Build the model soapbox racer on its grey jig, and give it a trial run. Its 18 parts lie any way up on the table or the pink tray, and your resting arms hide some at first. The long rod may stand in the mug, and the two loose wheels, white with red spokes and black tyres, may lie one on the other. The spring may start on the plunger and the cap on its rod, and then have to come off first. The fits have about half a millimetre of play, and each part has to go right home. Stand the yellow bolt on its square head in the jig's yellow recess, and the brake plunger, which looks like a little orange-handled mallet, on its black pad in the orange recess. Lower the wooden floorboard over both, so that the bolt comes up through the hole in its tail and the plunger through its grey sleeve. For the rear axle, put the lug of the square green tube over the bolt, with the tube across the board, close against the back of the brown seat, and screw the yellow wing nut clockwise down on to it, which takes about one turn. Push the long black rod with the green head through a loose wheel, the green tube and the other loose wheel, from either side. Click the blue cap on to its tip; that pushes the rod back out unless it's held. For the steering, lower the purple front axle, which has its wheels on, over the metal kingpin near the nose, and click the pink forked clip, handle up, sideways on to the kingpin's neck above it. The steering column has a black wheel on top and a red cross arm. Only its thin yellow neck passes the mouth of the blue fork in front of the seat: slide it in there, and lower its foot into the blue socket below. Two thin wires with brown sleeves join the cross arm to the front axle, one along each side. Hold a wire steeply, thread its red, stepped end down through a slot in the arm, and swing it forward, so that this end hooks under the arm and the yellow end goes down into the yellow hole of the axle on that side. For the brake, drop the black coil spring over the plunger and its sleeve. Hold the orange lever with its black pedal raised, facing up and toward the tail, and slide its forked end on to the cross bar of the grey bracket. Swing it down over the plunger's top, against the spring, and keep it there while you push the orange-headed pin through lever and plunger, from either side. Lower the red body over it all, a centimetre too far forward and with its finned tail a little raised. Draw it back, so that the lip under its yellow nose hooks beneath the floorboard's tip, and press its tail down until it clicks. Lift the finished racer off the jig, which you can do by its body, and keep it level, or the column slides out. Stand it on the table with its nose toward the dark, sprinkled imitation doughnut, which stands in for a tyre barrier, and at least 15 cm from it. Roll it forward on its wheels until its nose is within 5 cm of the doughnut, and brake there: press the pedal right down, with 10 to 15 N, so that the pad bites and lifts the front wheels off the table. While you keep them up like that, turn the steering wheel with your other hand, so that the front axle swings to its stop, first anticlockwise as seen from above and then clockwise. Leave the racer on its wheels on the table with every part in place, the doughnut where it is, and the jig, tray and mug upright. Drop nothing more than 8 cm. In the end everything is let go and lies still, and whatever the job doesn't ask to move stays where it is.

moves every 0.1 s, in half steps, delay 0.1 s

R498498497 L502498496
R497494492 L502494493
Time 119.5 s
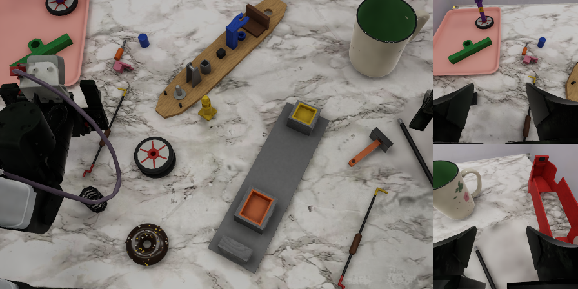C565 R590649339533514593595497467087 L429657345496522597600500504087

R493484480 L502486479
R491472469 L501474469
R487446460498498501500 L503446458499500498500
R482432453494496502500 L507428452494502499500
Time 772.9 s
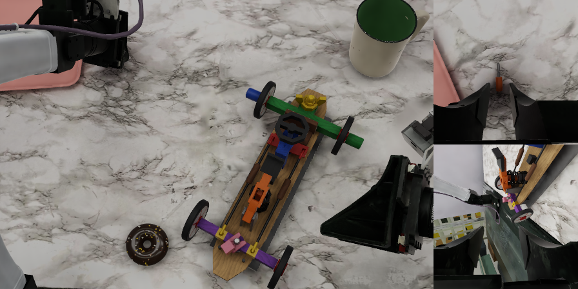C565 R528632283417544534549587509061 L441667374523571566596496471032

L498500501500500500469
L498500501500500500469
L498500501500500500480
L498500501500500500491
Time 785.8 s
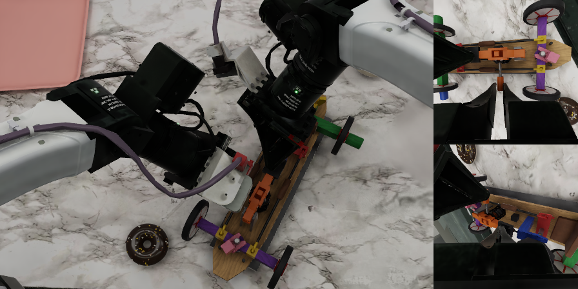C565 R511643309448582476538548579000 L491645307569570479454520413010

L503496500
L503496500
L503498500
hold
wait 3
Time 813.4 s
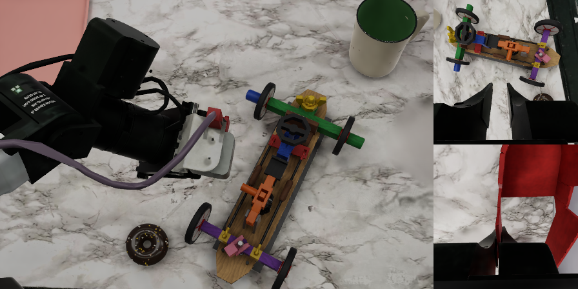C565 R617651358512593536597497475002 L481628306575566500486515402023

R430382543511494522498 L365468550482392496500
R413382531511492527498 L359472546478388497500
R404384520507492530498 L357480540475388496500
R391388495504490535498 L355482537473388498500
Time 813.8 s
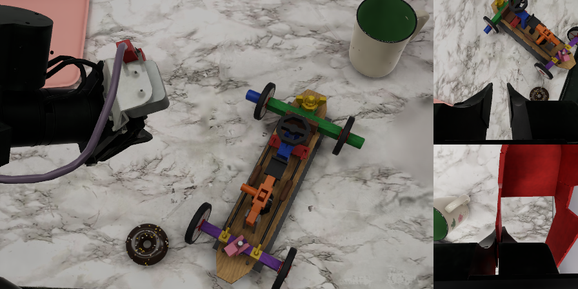C565 R609629369506588548597505478002 L463619312570562536537511408023

R384388482503490538498 L356474539475388496500
R367410463498488547498 L357460543481388494500
R354428450492486556498 L359452542484388495500
R336456439482482569498 L367458536485394494500
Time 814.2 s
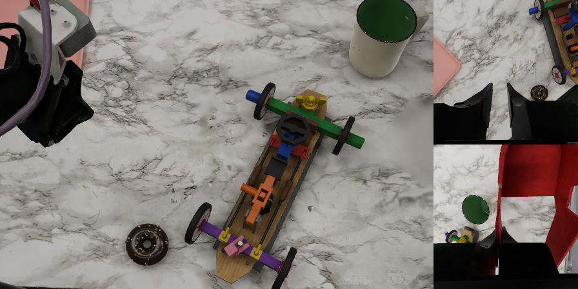C565 R593609370491583556597520485003 L445613316546565560579502438023

R323468438479478578498 L374466532484400495500
R313472441478476587498 L392480524485416496500
R307462438480476593498 L410486518486428498500
R305436447491478594498 L435492507492448499500
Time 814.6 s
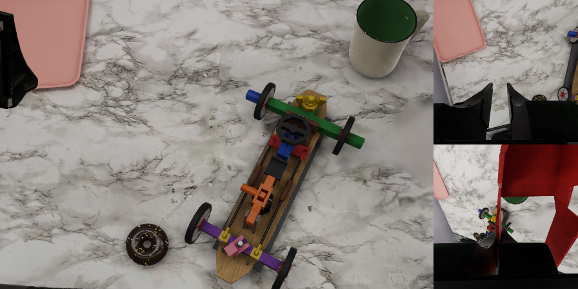C565 R569609361459582541586549486003 L431606321519568571598496478023

R306420456500480596498 L453494501493462500500
R307418460504480595498 L468496497497474502500
R309422466504480595498 L478496497497482502500
R315426474507482592498 L483498498500488503500
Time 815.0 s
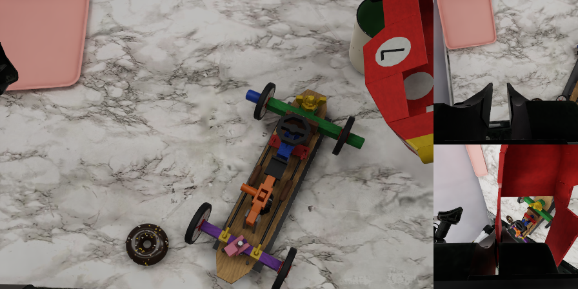C565 R540605353428562530561578485003 L427605322509570570600494493023

R320426481509482588498 L486498498500490503500
R334426490516486581498 L486498498501490504500
R342426494519488576498 L488498497501490504500
R359430489521488567498 L489498498501492504500
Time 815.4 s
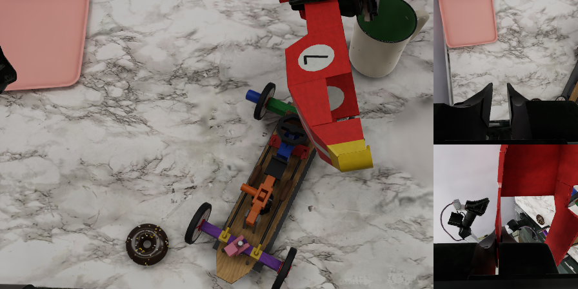C565 R516604351410537525533593482003 L427605322507571570600494496023

R370432483520488560498 L493498498
R397434480519490551498 L496498498
R428446484517492540498
R465468494512496526498
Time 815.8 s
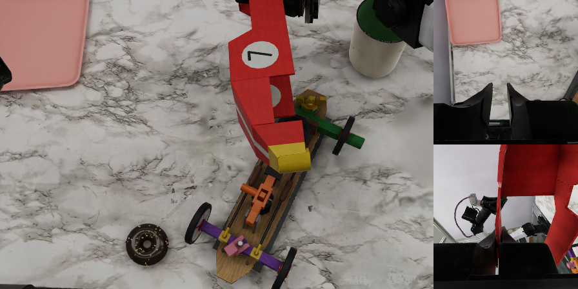C565 R498597349404515522512598488002 L425605322503571570600496499023

R494488505508502514498
R506502505506502508498
R508510504504502505498
R507516502
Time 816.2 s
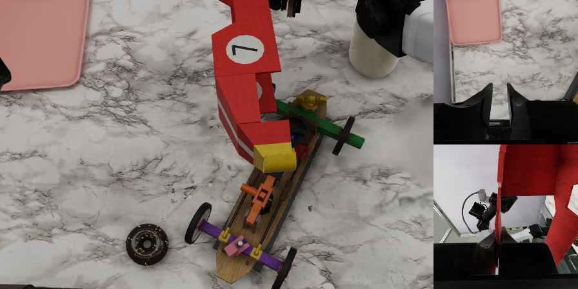C565 R494592349402506521505600491002 L425605322503571570600496500023

R507520502
R507520502
R505510504
hold
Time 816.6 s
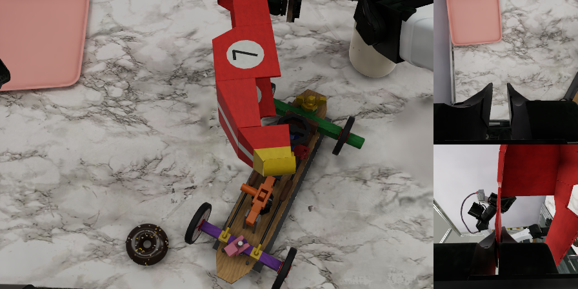C565 R494595348402506521504599491002 L425605322503571571600496500023

R503496500
hold
hold
hold
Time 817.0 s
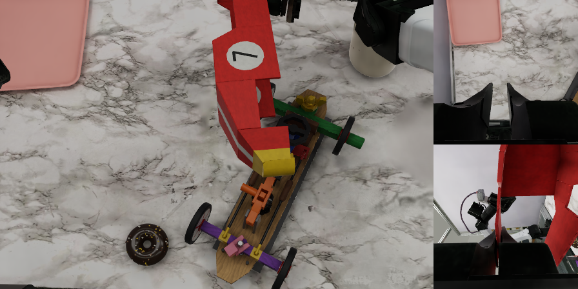C565 R494594348402505521503600492002 L425605322503571571600496500023

L508502501499502496514
L516502501498502491514
L536502501499500476524
L557500502498500461514
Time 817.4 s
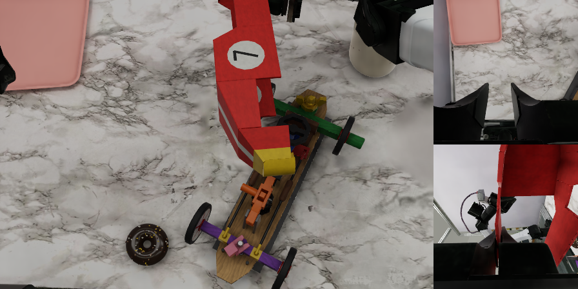C565 R495594349402505521503600492002 L426605322503571571600495500038

L591500501499498438523
L618498504498498421514
L644498504498496401524
L658496506497496390515
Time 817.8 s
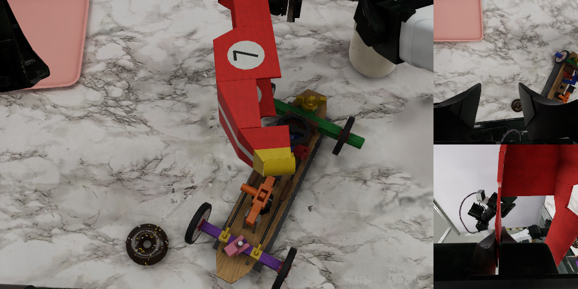C565 R495594349402505521503600492002 L436604322519568570596471503065

L666490507498494381520
L671480511500494374511
L669468515502492373508
L664456519504490372500
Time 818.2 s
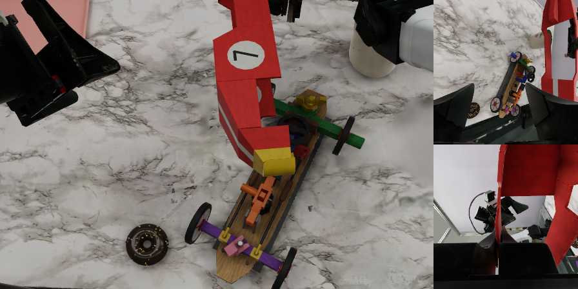C565 R495595349402505521503600492002 L459608320547555570570429509087

L650444522505490381500
L635436523507488387500
L609434528510486404500
L589440535511486422500
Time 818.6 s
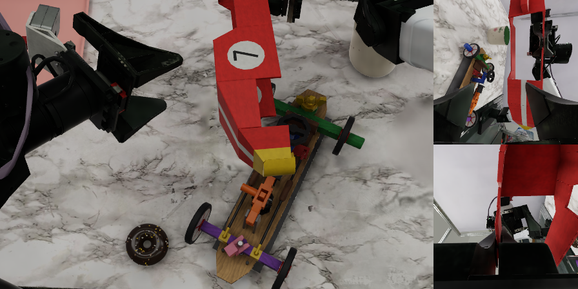C565 R495595349402505521504600492002 L482607320566528570526404514087

L566448538509486443500
L552452536511488459500
L536464528509490473500
L526472521510494483500
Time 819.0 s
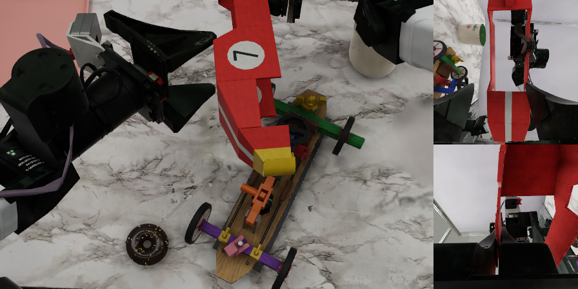C565 R495595349402505521504600491002 L493604324568512573502401514087

L515476516509496488500
L507476512508496491500
L506476508507498492500
L506478505508498494500
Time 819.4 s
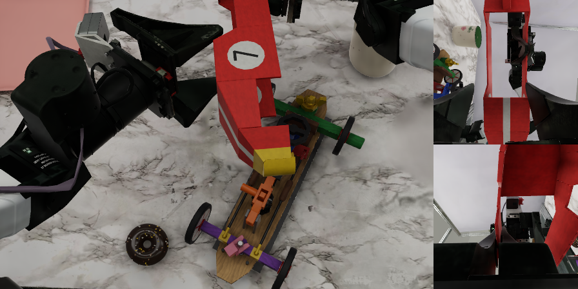C565 R495595349402505521504600491002 L495603326566509574498401514087

L506480505506500495500
L508480504506500495500
L506482505506500495500
L505488504
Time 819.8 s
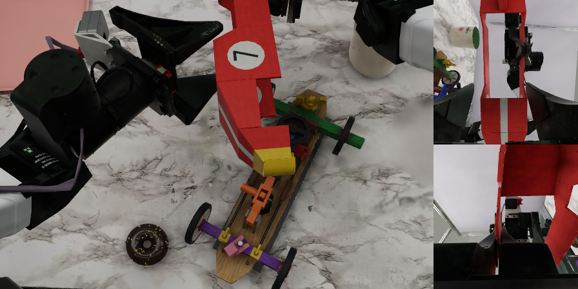C565 R495595349402505521504600492002 L495602326566507575496401512087

L501492502
hold
hold
hold
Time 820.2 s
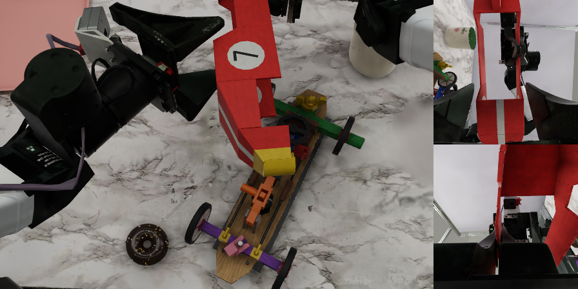C565 R495595349402505521504600492002 L496601327566504575495401510087

hold
L504502502
L509502506
L520504513498500501500
L525506516
L521506514
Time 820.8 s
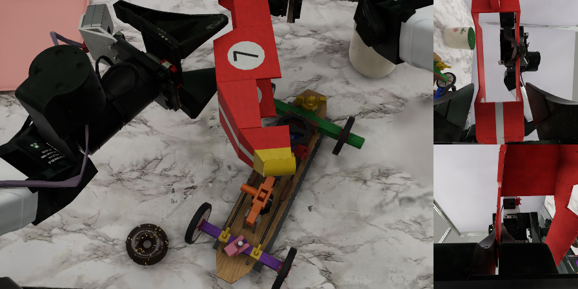C565 R495595349402505521504600492002 L497601327566504575495401510087

L518506511
L514502509
L517500510498500501500
L513502508
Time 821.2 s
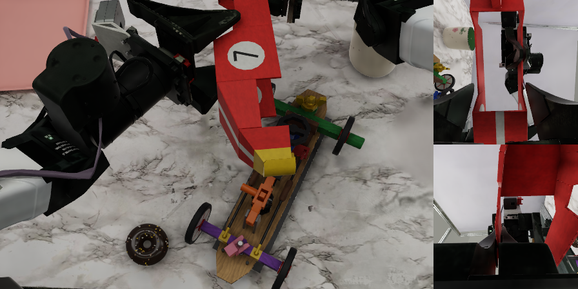C565 R495595349402505521504600492002 L501601329566505575496401511087

L512504509
L512508509
L510508507
L508508504
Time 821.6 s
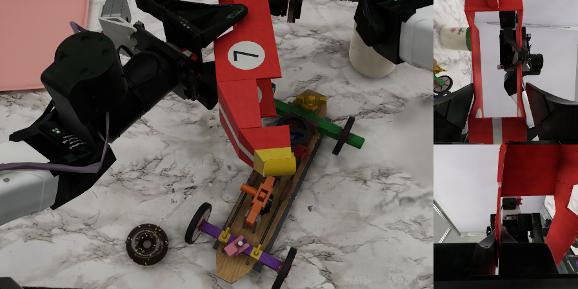C565 R495595349402505521504600492002 L503601331567505574495401511087

L504508502
L503508500
L501506502
L501506502
L501506502
L500506500
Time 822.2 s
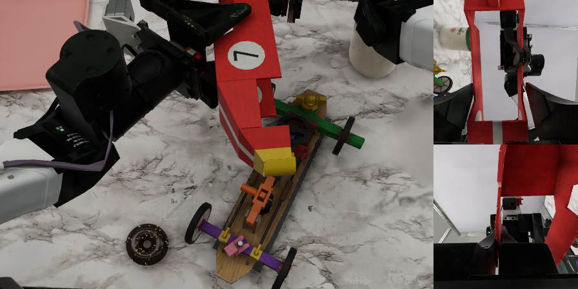C565 R495595349402505521504600492002 L503601331566505575496401511087

L500504500
hold
hold
L499502498500500500478
L500502500500500500478
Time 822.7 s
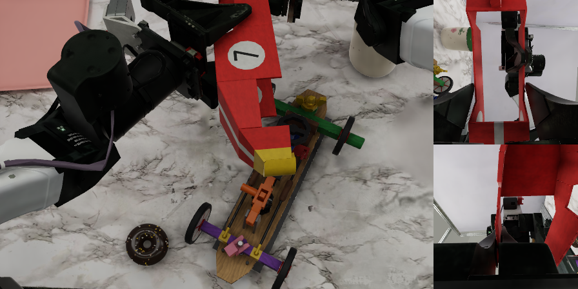C565 R495595349402505521504600492002 L503601331566506575496401511084

L500502500500500500483
L500500500500500500489
L500500500500500500489
L500500500500500500489
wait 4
R498500501500500500514
R498500501500500500510
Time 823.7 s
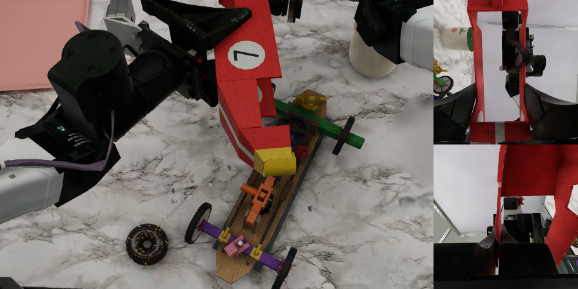C565 R495595349402505521504600492003 L503601331566506574496401511077

R500500500500500500509
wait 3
R502500503
R506500505
R516500505
R526500508
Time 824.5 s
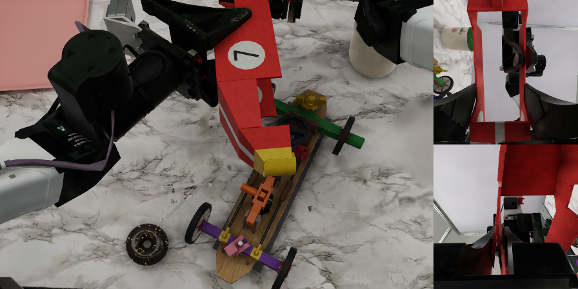C565 R495595348402505521504600492013 L503601331566506574496401511077

R548502514
R564502515
R580504512
R588504506
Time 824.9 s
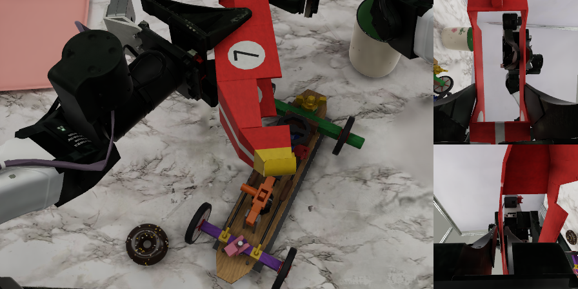C565 R502595351403505522503600492013 L503601331566506574496401511077

R588504491503498498500
R586504480506496498500
R573512457518490494500
R563520440530486490500
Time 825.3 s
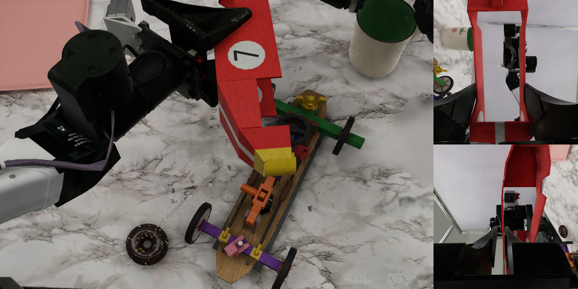C565 R516594352403505524504600495013 L503601331566506574496401511077

R540540417552480486500 L500502497502500503490
R526552402568476481500 L502502493503502508490
R512562390586470478500 L506508485507506522490
R506568388595470476500 L509512476511510534490
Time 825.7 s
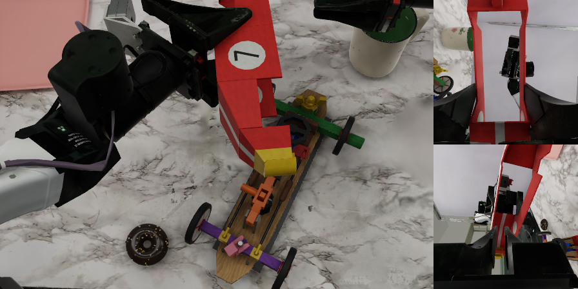C565 R523598341402506519510597521013 L504602331567507574497401511077

R504578382599468475500 L515516461519514556490
R505590374602468473500 L516514448526520571490
R505598361608466471500 L519516436534524587490
R503600345617462469500 L515526431535526599490
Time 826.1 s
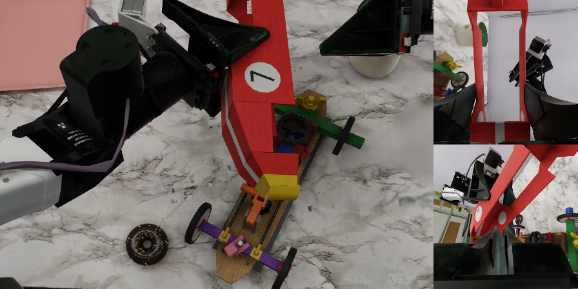C565 R525603330401511513516580558013 L507605326569517570520402504077

R502602330625458466500 L510544430535526609490
R501602326632458463500 L503558430535526616490
R504604326638456461500 L495566434536524621490
R508604331638456461500 L491572439536524623490
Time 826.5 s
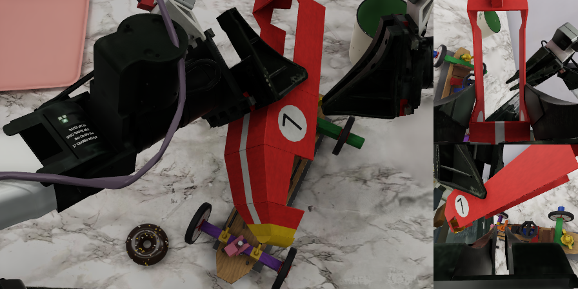C565 R525612314402518508515544589013 L513606314569534564557420481077

R508598348634458461500 L486580445532522621490
R509590373623462464500 L477578450531518617490
R508582401606470468500 L467570463528514599490
R508584414594474469500 L464560472525510586490
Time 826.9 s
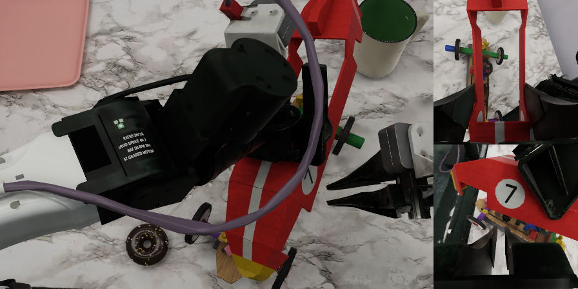C565 R526623289405530505497476597013 L517614304556555562583460461077

R501584432579480472500 L459556489519506566490
R493582448566486475500 L462554496515502549490
R487578472541496481500 L464558502510500533490
R484576495524504485500 L471560505507498522490
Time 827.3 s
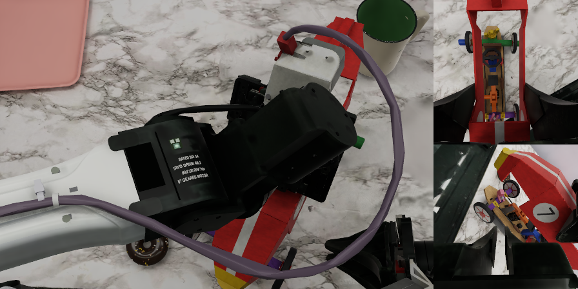C565 R525633274407536505479436574013 L515621301543563564588487454077

R488558514507514490500 L474570505505498516490
R488542521500516493500 L478570504504498515490
R493522520496516495500 L484554505504500509490
R495512516495512496500 L489540506505500506490
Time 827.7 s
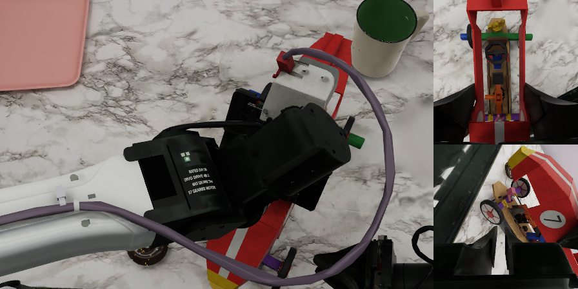C565 R523641273408539508476430567013 L512628301540565565589492454077

R498510511493510498500 L489528506505500506490
R499512506492506496500 L488520504505498506490
R500514503490504497500 L485518504503498508490
R498516501489504496500 L482520503502498509490
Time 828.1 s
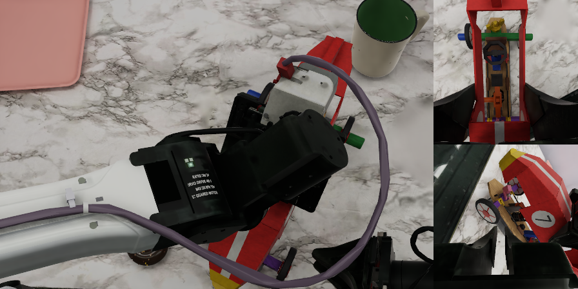C565 R523640275408539511478429567013 L513630301541564565588491454077

R498514501490504497500 L481522502503498510490
R500514500492502496500 L481522502503498510490
R499508498 L484520502502500509490
L488512501500500507490
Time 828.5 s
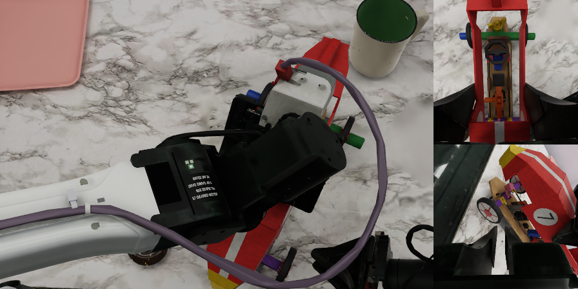C565 R523642275409541511478432570013 L512632301539564566589493454077

L496506501
hold
hold
hold
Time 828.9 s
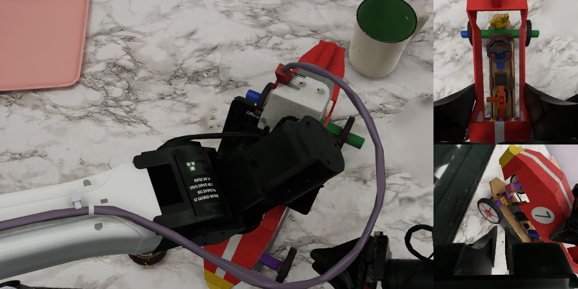C565 R523642275409541511478432570013 L511633301538565566589495454077

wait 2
L497500502
L496502505
L495506506
L495510506498498501490
L496514505
L498518507
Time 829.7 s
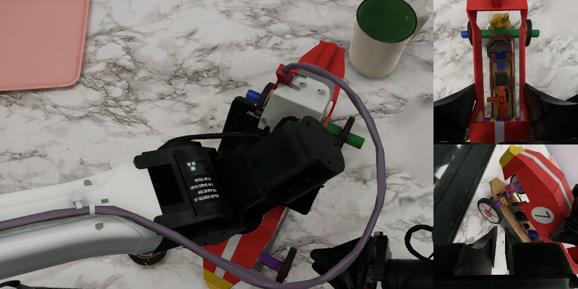C565 R523642275409541511478432570013 L511633301537565566589496454077

L498522507
L499522506
L501520504
L504518505
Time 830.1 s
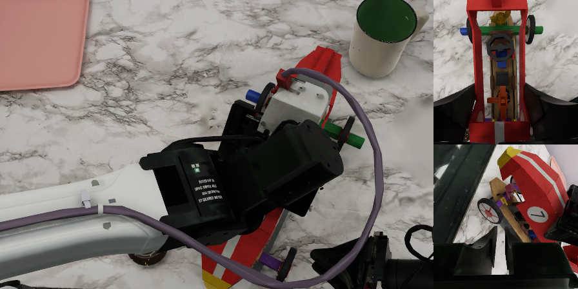C565 R523642275409541511478432570013 L510636302536566566589497454077

L505520504
L507524502
L507528502
L506528501
